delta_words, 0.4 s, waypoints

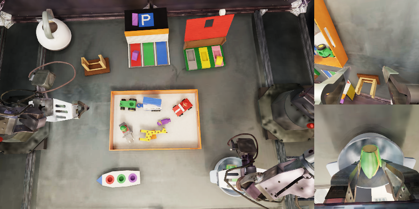R 237 694 -85, 0 100 -1, 100 0 1, 45. L -278 643 137, 30 88 36, -95 28 12, 62. Camera 725, -2 98 22, 100 2 0

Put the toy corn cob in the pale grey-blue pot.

R down 2 away 3 tipaway 0 open 14 L right 0
